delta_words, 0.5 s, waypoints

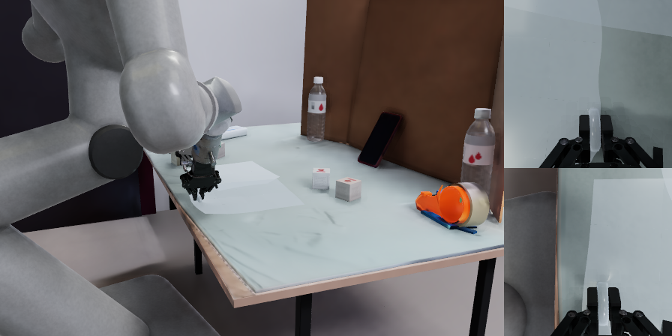R -125 389 1096, -18 84 51, 94 -1 34, 9. L -147 390 1296, 29 85 -45, -85 1 -53, 9. Camera 416, 0 29 96, 100 0 0

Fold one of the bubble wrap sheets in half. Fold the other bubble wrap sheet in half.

R right 18 down 1 near 61 tipaway 0 close 9 L left 12 up 1 away 17 tipaway 0 close 9
